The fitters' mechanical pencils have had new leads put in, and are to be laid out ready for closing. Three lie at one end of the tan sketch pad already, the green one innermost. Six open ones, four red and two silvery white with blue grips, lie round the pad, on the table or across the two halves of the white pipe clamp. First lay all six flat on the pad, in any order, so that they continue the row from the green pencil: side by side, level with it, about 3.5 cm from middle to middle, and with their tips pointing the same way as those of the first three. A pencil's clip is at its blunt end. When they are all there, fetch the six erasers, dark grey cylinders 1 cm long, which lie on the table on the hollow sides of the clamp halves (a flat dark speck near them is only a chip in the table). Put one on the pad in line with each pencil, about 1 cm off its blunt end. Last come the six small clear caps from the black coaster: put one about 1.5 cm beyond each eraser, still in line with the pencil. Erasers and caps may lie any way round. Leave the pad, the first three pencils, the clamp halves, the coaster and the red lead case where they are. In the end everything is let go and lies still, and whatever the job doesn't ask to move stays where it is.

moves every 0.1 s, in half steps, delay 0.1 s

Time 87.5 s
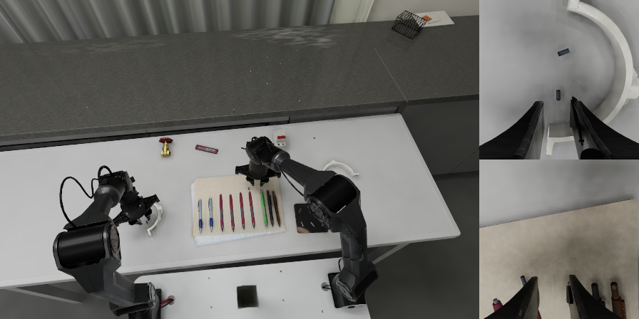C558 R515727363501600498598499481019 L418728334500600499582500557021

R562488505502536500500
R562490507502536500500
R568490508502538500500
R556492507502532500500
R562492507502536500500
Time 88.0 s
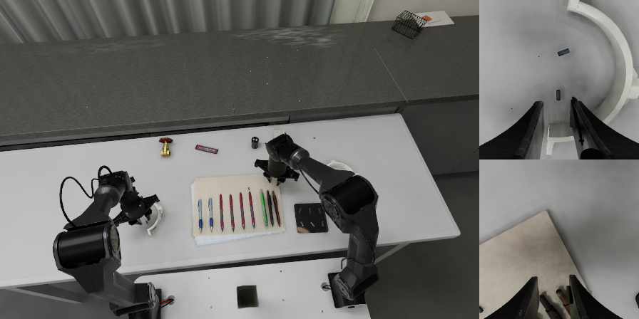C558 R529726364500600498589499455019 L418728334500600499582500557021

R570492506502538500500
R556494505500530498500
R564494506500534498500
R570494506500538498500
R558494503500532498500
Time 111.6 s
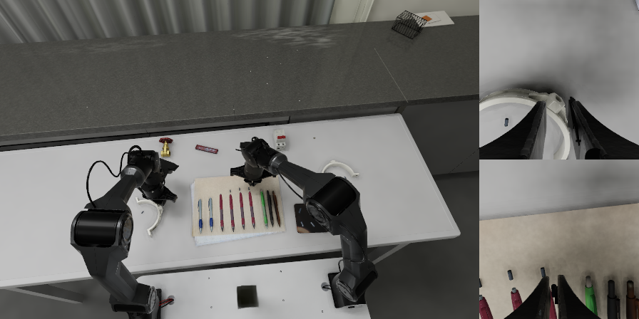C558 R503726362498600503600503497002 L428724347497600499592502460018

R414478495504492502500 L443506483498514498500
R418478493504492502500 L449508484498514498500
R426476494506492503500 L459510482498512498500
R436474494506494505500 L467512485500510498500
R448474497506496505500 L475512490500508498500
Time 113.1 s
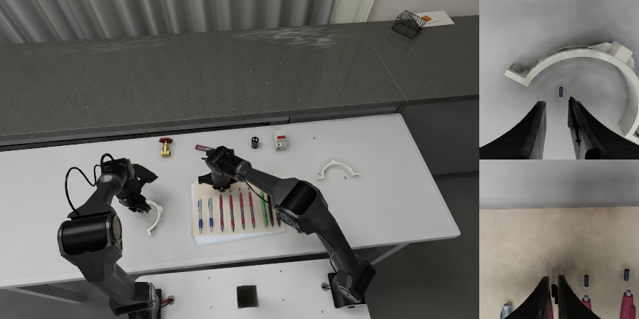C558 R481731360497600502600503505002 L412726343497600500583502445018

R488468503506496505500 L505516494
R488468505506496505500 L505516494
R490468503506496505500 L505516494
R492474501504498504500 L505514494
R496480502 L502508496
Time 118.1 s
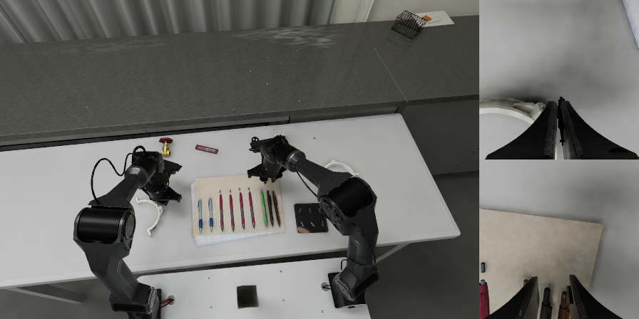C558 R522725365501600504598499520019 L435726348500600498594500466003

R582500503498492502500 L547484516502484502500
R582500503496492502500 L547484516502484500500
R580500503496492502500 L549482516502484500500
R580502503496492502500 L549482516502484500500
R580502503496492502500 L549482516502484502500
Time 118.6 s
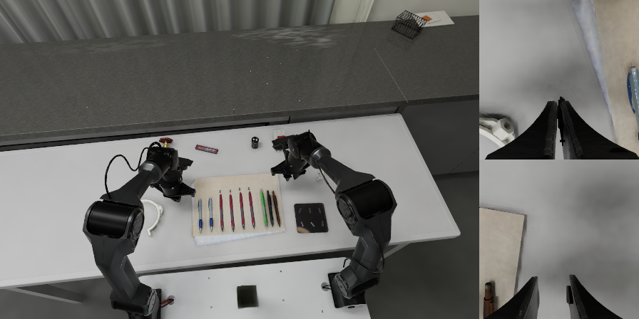C558 R541724367501600503597498525019 L445726351500600498597500475003

R580504503496492502500 L549482516502484502500
R580504503496492502500 L549480516502484502500
R580504503496492502500 L549480516504484500500
R580504503496492504500 L547480516504484500500
R578504503496492504500 L547478516504484500500
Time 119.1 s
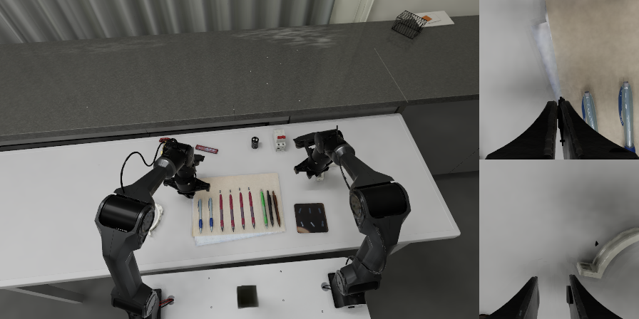C558 R562724369503600502595497531019 L457726354500600498599500486003

R578504503496492504500 L547478516504484500500
R576504503496492504500 L547476516504484500500
R574506502496492504500 L541478516504484500500
R566508504494494505500 L535480513504486500500
R552510503494496505500 L527480510504488500500
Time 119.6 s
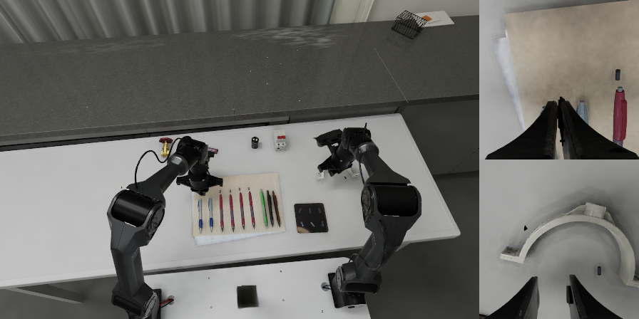C558 R580723371504600503593495536019 L466727356500600498600500496003

R540512499492496505500 L521480510504490500500
R524510498493496507500 L515478509504492500500
R516516497493496507500 L509482509504492500500
R508520499493498507500 L505484506504492500500
R504522498493498507500 L503486506504492500500
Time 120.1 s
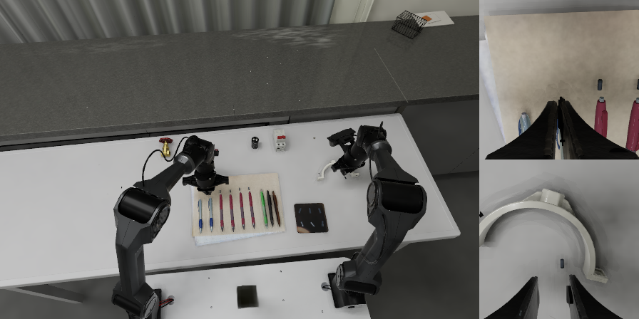C558 R588724371503600502592496539019 L469728357500600497600500501003

R502522500495498508500 L503486506506492501500
R502520500495498506500 L503484508506492501500
R502518502497500506500 L505486508508494501500
R502520502497500506500 L503488508506494499500
R498516502497500506500 L503484508506496499500
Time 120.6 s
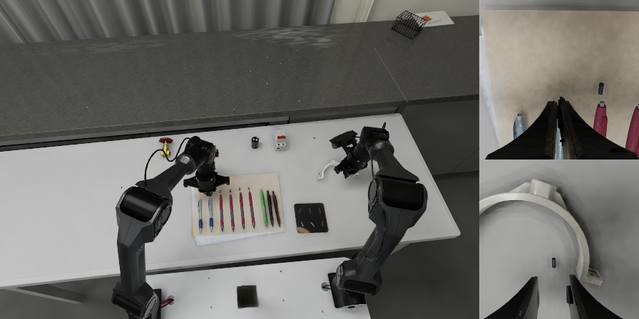C558 R590727371503600501591497541019 L470730357499600496600501505003

R494514501497500506500 L501482508506496499500
R490512501495502506500 L499480506506496501500
R490510501495502506500 L499480506506498501500
R490510499497502506500 L499480506506498499500
R488508499497502508500 L501480506
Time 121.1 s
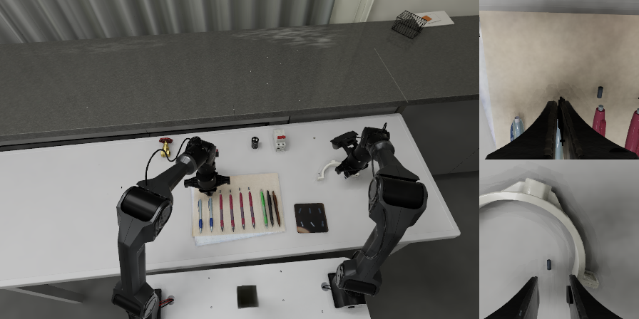C558 R591728371503600501591497542019 L470730357499600497600501507003

R490506499497502506500 L501482506
R494504499 L500486504
L500492502
L500496502
hold
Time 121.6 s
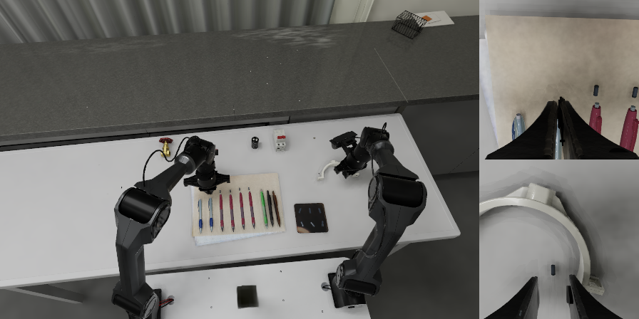C558 R590729371501600500591499541019 L470728358500600499600500507003

hold
hold
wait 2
R500514500500504500495 L500514500
R500528500500506500495 L500528500
R500538500500506500500 L500536500
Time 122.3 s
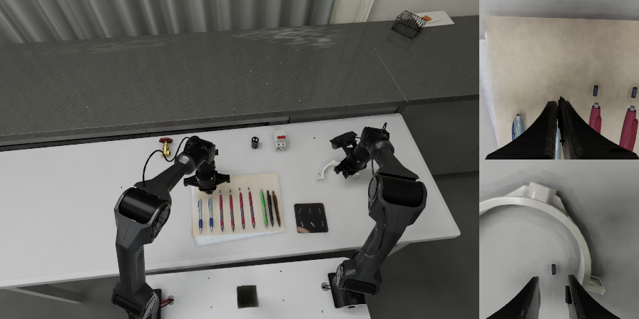C558 R590730371501600499591500541015 L470728358500600500600500507003

R500540500 L498540498
R500534500 L498536496
R500528500 L498530496
R500518500 L498522496
R500510500 L498516496
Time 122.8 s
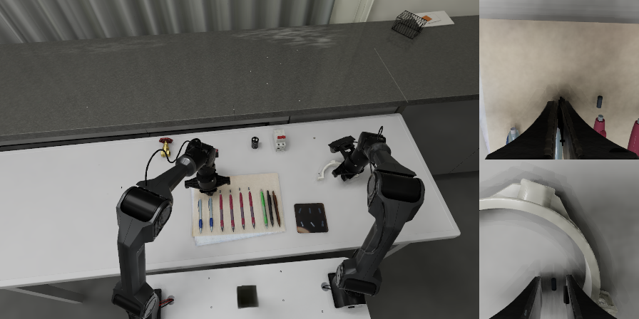C558 R590735371500600499592500540015 L470732358501600500600499507003

R500506500 L498514496
R500506500 L498514496
R500506500502502500495 L498512496498500502514
R500506500502502500495 L498508496498500502508
R500506500500502500494
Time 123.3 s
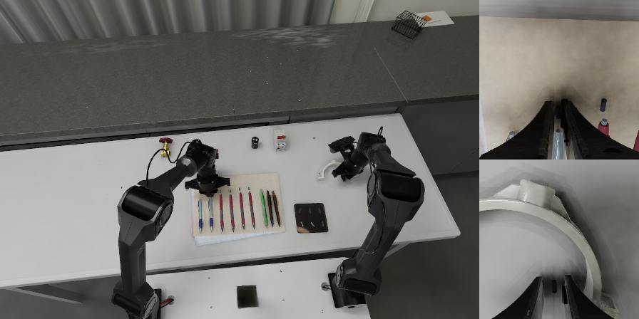C558 R590735371500600499592500539011 L470734358500600499600500507009

R502506500500502500495
R502506498500502498495
R502506498
R502506498
R502506498
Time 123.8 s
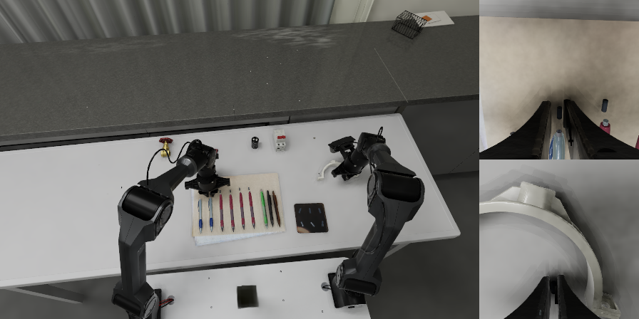C558 R590735371500600500592500538002 L470734358500600499600500507011

R502506498
R502490498500500500505 L500488498
R502474498 L500476498
R500462498 L500464498
R502448500 L502454502
R478436498502502498500 L502446504504500498519
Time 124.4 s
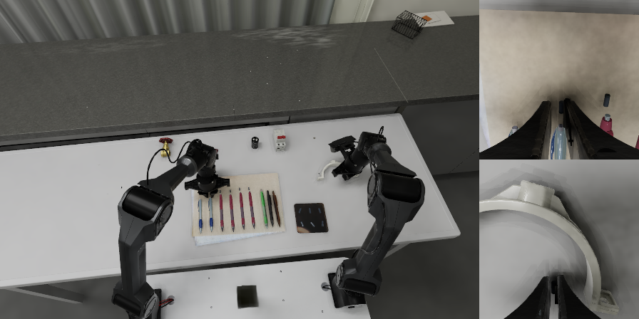C558 R590734371500600499593501538002 L470733357499600497600501507011

R456432496504504498500 L500440504508500497519
R430446492504506498500 L494442501510500497510
R414464491 L488446501508500497500
R413480486502504498500 L482454496508500497500
R413488484 L473462492506500499500
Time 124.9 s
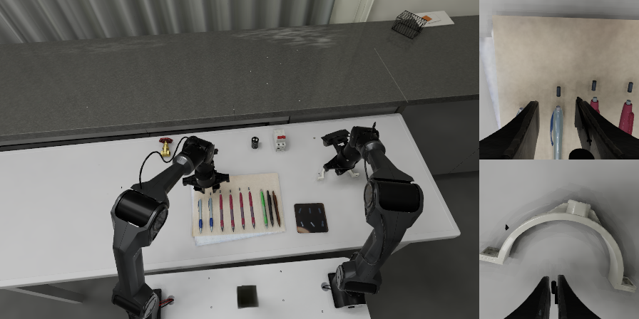C558 R579725371500600502594500534002 L470725357501600501600499507029

R413490484502506498500 L467466489506500499500
R415490489504506498500 L462468493506500499500
R414492491506506499500 L460470493508502499500
R414492493506506499500 L459474492508502499500
R414492495506504499500 L459478492508502497500
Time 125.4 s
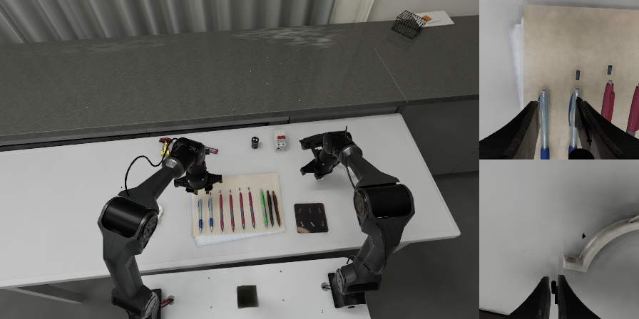C558 R559725367500600501595499531002 L463720354501600503600499508029

R414492495508504499500 L458482494510502497500
R412492494508504501500 L458486494510502497500
R414492495508506501500 L460488497510500499500
R414492495508506501500 L460490497510500499500
R414490497508506501500 L460490497510500499500
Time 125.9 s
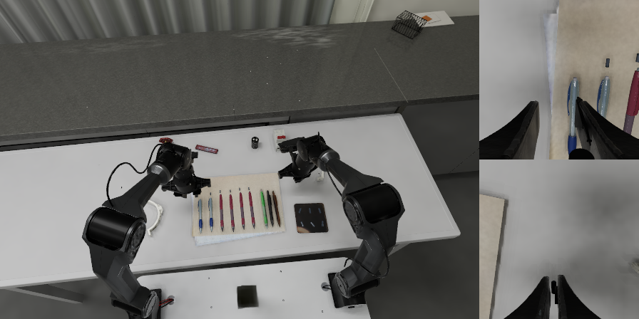C558 R541725364500600504596499527002 L455718350501600506600498508029

R412492500508504501500 L460492495510502499500
R411494502508504501500 L460494495510502499500
R410494500508504501500 L458494494510502499500
R412494500508504503500 L458494496510502499500
R412490498508504503500 L460496497510500499500
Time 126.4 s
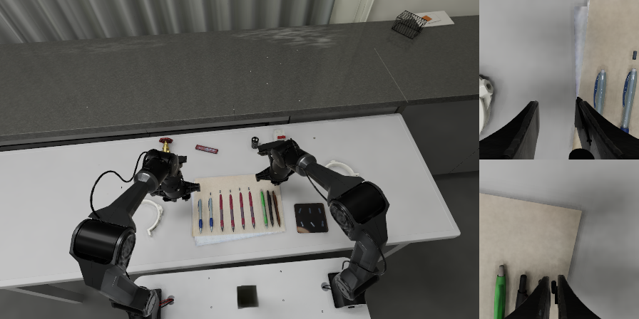C558 R525725362499600506597499523002 L448717347501600509600498508029

R412488498506504503500 L460496497510500499500
R412488498506504503500 L462498497510500499500
R412486496506504503500 L462496497510502499500
R414484495508506503500 L462496497510500499500
R414482495508506503500 L462498497510500499500
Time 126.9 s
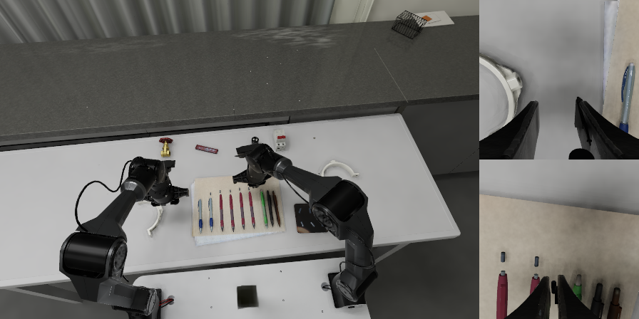C558 R507725360497600508598501519002 L440717344500599513600498508029

R412480496508504503500 L462498499510500499500
R412480496508504503500 L462498499510500499500
R412478496508504505500 L462498499510500501500
R412476496508504505500 L464500499510500501500
R412474496507504507500 L464500499510500501500
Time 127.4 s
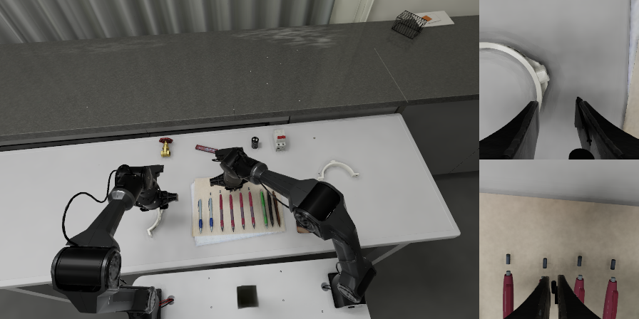C558 R487726358495599509599504514002 L432716340500599517600499509029

R414472497507504507500 L466500501510500501500
R418472497507504507500 L470500503510500501500
R426470498509504507500 L473500506510500501500
R438468499509504507500 L477500508508500501500
R448466499509502507500 L481500508508500501500
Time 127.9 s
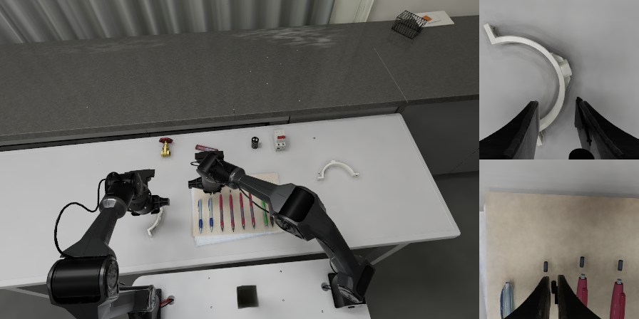C558 R472726356493599510599506511002 L427716338499598520600499509029

R459464504509502507500 L485500511508500501500
R467470505509502507500 L487500511508500501500
R475474506507502507500 L487500511508500501500
R479476506507500507500 L487500511508500501500
R479474506507500507500 L487500511508500501500
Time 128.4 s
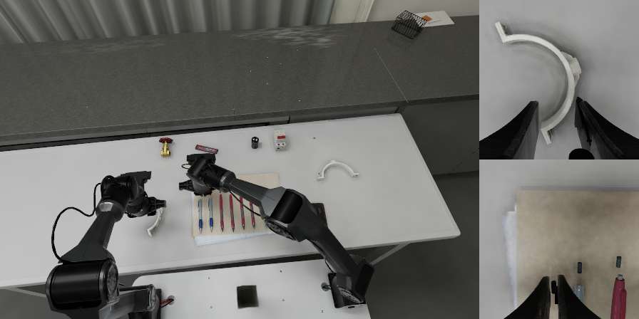C558 R465728355491599510599508508002 L424716337498598522600500509029

R477472506507500507500 L489500513508500501500
R476470504507502507500 L489500513508500501500
R478468504507500507500 L489500513506500501500
R484466503507500507500 L491500513506500501500
R490462505507498507500 L493500515
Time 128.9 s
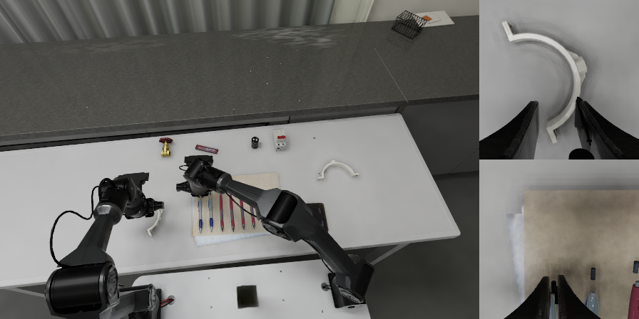C558 R462731355491599510599508507002 L423716337498597523600500509029

R492460505507498507500 L495500516
R492460505509498507500 L495500516
R492460505509498507500 L497500516
R492462505508498505500 L497500514
R494470505508500505500 L497500510
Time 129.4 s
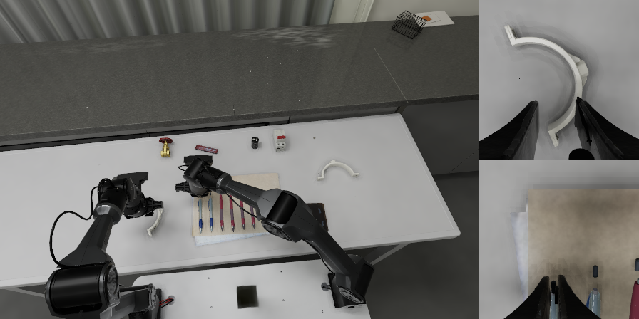C558 R462728355490599512599510508002 L422716338497597525600500509029

R497482506 L499502506
R500490504 L500502504
hold
hold
hold
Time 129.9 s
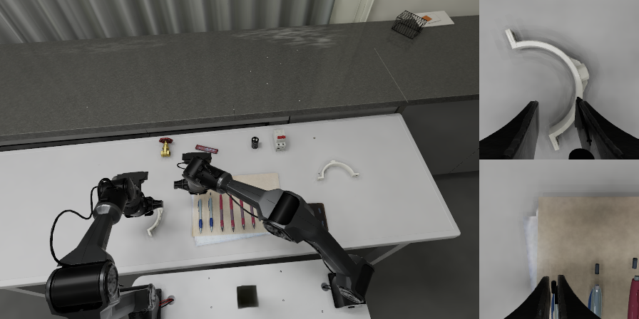C558 R461725356488598514599511508002 L422716338498597525600500509029

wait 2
R500520500496500496500
R500540500495500492500
R502546498495500492500
R504548496495500492500
R504534496
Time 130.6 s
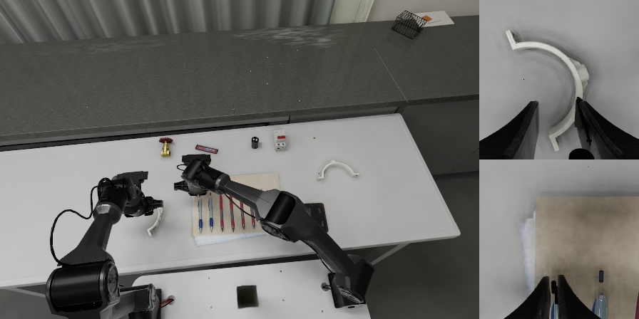C558 R461731356491599512599508507002 L422716338498597526600500509029

R502524498
R502516498
R502512498
R504512498
R504510498
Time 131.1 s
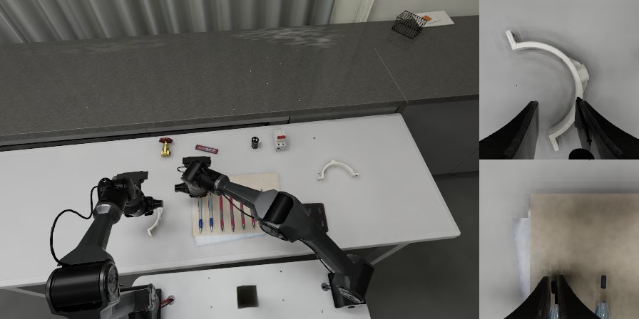C558 R461732356491599512599508507002 L422716338498597526600500509029

R504510498498500498514
R504508498498500498509
R502506498498500500505
R502504500
hold
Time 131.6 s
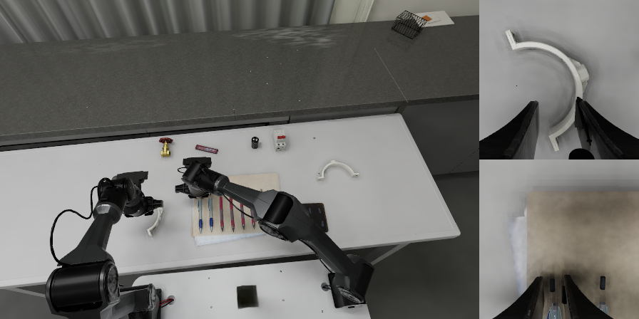C558 R461733356492599512599507507012 L422716338498597526600500509029

hold
R500490500500500502500
R500476500502500502500
R500466500504500504500
R500454500503500506500
R529452494502506504509
R557456491500512500509
R549470494498512500505
R556480497498512500500
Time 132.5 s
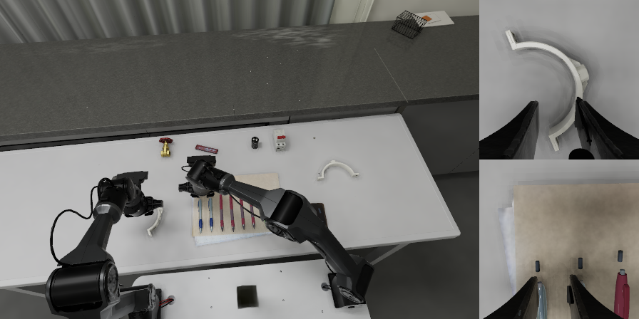C558 R468727354492599511600507504020 L422716338498597526600500509029

R567486494498512500500
R577490491498514500500
R581490491498516500500
R583492489498516500500
R583494487498514498500
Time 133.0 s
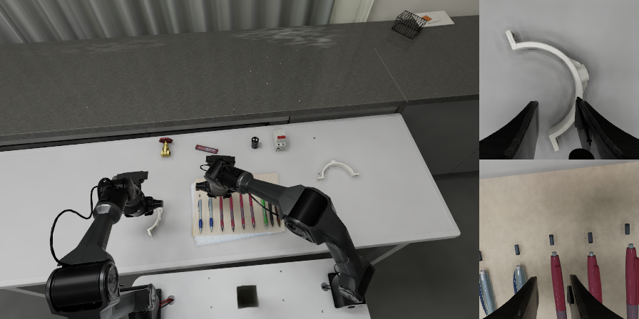C558 R483725351494599510600506495020 L422716338498597526600500509029

R583496487496514498500
R585500487496516498500
R585502487496516498500
R585504487494516497500
R586504485494514497500
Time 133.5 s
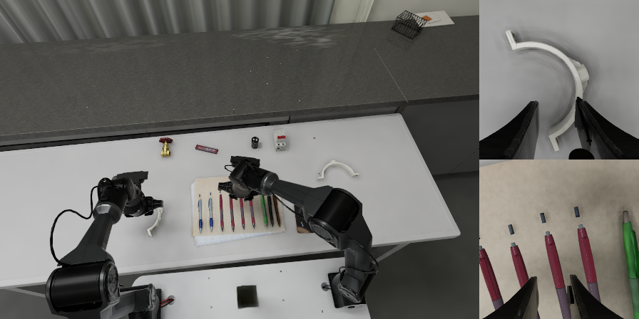C558 R501723348496599509599505486020 L422716338498597526600500509029

R584506485494514495500
R586508483492514495500
R586510481492514495500
R586512481490514495500
R584514481490514497500
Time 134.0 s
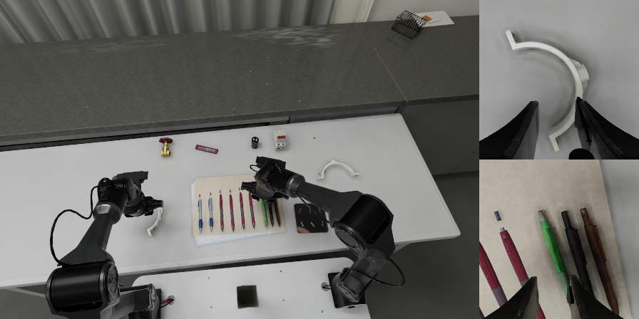C558 R517722346498600508597504477020 L422716338498597526600500509029

R586514479490514497500
R584514479490514495500
R580518479488512495500
R572520482488512495500
R562522483488510497500
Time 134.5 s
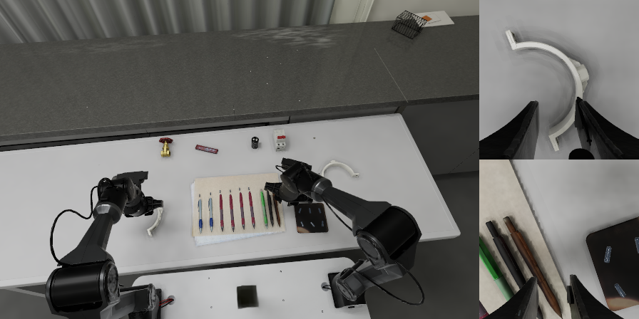C558 R535721342499600506594503466020 L422716338498597526600500509029

R550522484488508497500
R535522485488506497500
R525528488488506497500
R519532490488506497500
R515534489488508497500
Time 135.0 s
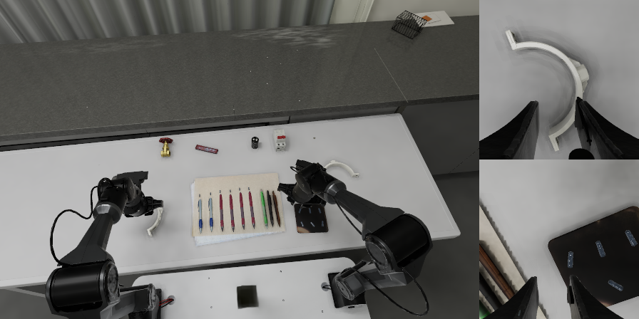C558 R543722341499600504592503462020 L422716338498597526600500509029

R513534489488508497500
R513534489488508497500
R513536489488508497500
R513536489486508497500
R509534489486506497500
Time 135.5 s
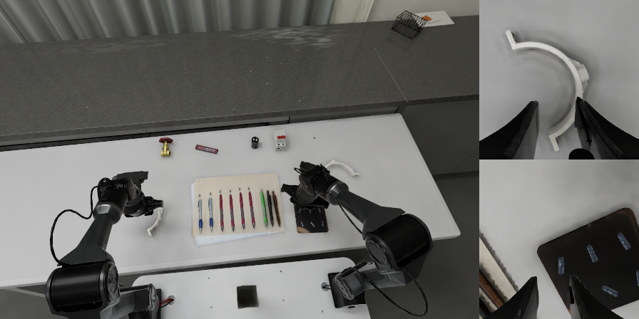C558 R545724341499600504591503459020 L422716338498597526600500509029

R505530488486504495500
R503528488488504495500
R501526488488504495500
R501526488488502495500
R501524488488500495500
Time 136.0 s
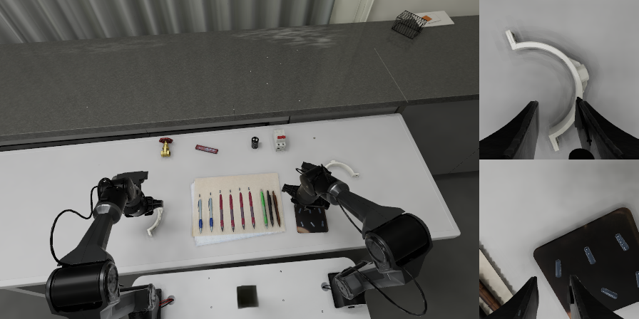C558 R545725341499600504590502457020 L422716338498597526600500509029

R503520490490500497500
R503512494492500497500
R500506496
hold
hold
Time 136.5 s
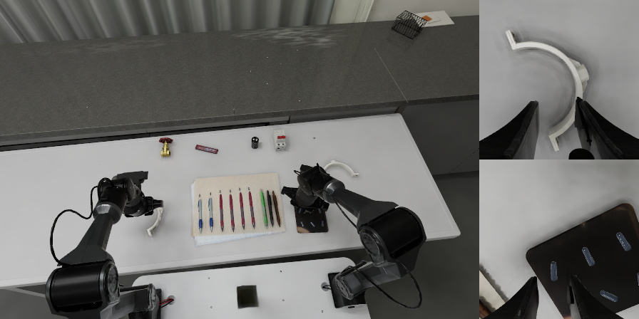C558 R546729340501600499590499457020 L422716338498597526600500509029

hold
hold
hold
hold
hold
R500512500
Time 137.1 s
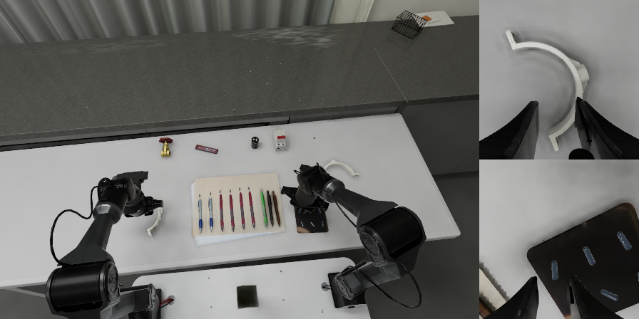C558 R545728340501600499590499457020 L422716338498597526600500509029

R500526498502498500500
R500534500
R500536500
R500530500
R500524500
R502514500
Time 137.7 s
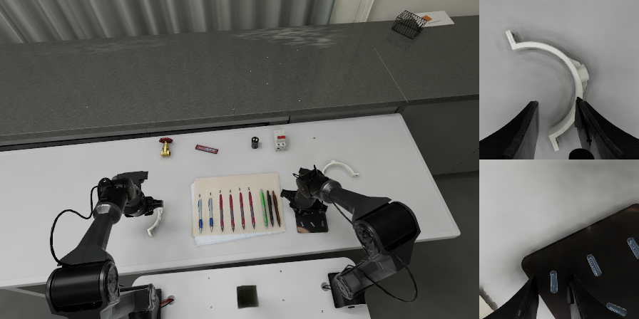C558 R545734339501600499591499458020 L422716338498597526600500509029

R502508500
R502508500502500500495
R502508500502500500495
R502508498500500500491
R504506498500500500492
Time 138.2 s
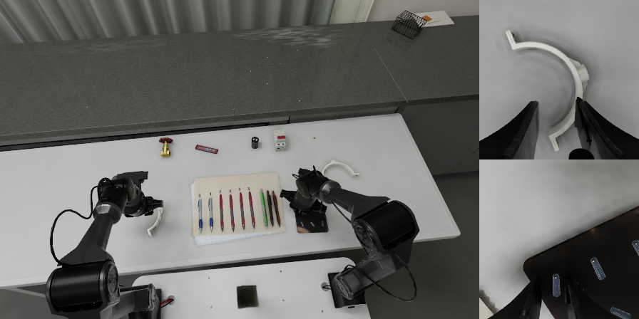C558 R545734340500600500591500458013 L422716338498597526600500509029

R506506497498500498494
R508506495498500498495
R509506493496500498495
R509506491
R509506493
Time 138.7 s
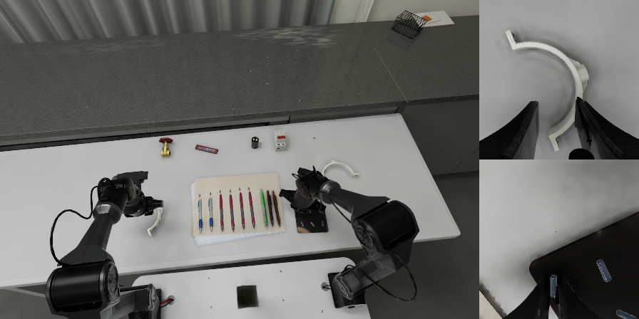C558 R544734341499600501591501458004 L422716338498597526600500509029

R509506493
R509492493498500498505
R507480493
R507470493
R504458496
R495450506502484500500
R487446515504468502500
R478450520504456502500
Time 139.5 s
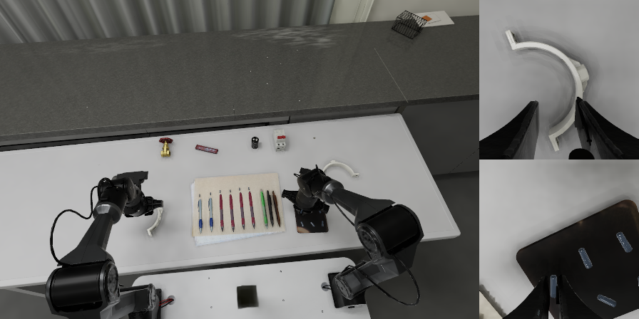C558 R546731339502600497592497461004 L422716338498597526600500509029

R470454523504452502500
R462462527504450504500
R453470528504450504500
R447478528502448504500
R443482529502450504500
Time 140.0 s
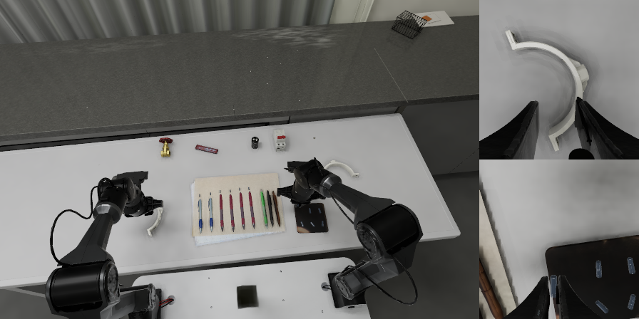C558 R542726343503600498600497493004 L422716338498597526600500509029

R441480531502450504500
R441480531502450504500
R441478531502450504500
R441478531504450504500
R441478529503450506500
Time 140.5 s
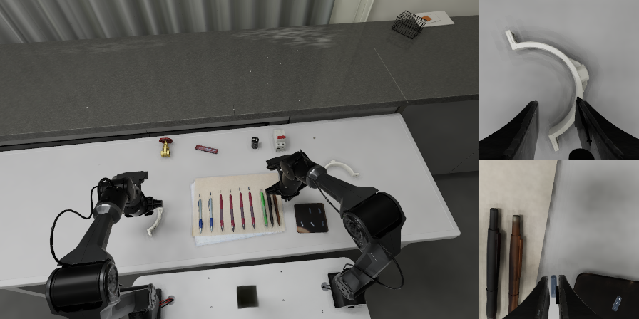C558 R533726350504600497595497531004 L422716338498597526600500509029

R441476529503450506500
R439474529503448506500
R439474529503448506500
R439472529503450506500
R437470529503450506500
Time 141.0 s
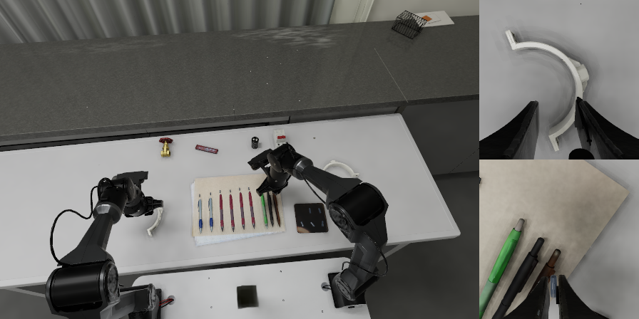C558 R525726355505600498581498559004 L422716338498597526600500509029

R437468527503450508500
R437468527503448508500
R438466525503448508500
R438464525505450508500
R440462525505450508500
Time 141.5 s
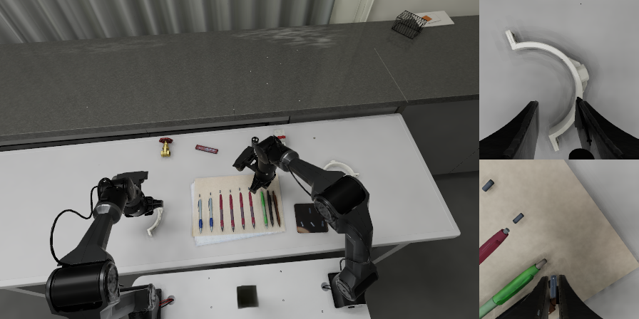C558 R516727361505600498556499583004 L422716338498597526600500509029

R440460525505450510500
R442458521507448511500
R446458517509450513500
R457456510507464513500
R459460506507464513500
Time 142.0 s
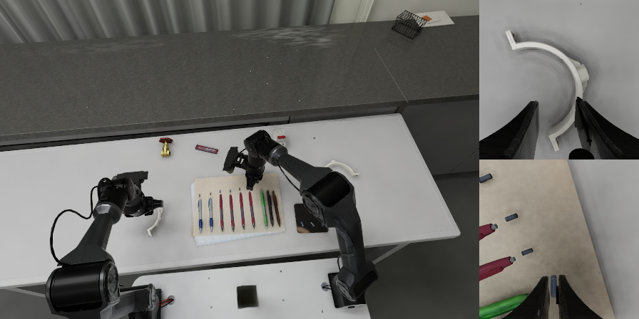C558 R509727367504600500522499597004 L422716338498597526600500509029

R461460507507464513500
R463460505507468511500
R468464501505472510500
R472468500505476510500
R476470498503476508500
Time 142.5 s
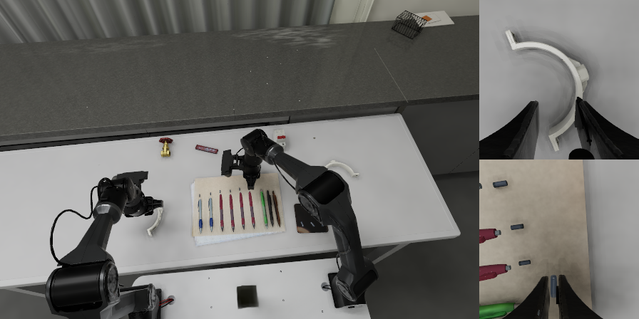C558 R506729368504600500503500600004 L422716338498597526600500509029

R476472498503476508500
R476468500503482510500
R476462498505488510500
R476456500505494512500
R476452500505498512500
